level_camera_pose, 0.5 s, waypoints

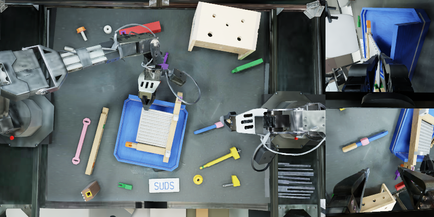R 222 699 5, -39 92 1, -92 -39 -8, 60. L -37 761 43, -5 61 -79, 9 79 60, 4. Camera 859, 2 100 5, 100 -2 0
R556675251461592501408461492060 L491690261495561421509579560004

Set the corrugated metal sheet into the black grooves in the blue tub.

L490690260497561421506580560000
